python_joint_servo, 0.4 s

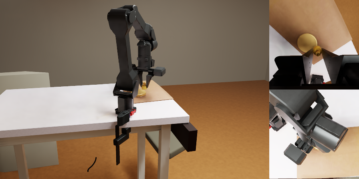R joints 11 77 45 -56 0 0, 202 41 58, 2 1 -100, 19 -98 0, 21. Camera -785 -574 447, 78 53 -33, 56 -83 0
arm.servo_j([0.201, 1.349, 0.789, -0.984, -0.002, 0.005])
arm.gripper.move(0.021)

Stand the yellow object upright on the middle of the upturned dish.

arm.servo_j([0.355, 1.394, 0.820, -0.965, -0.002, 0.005])
arm.gripper.move(0.015)
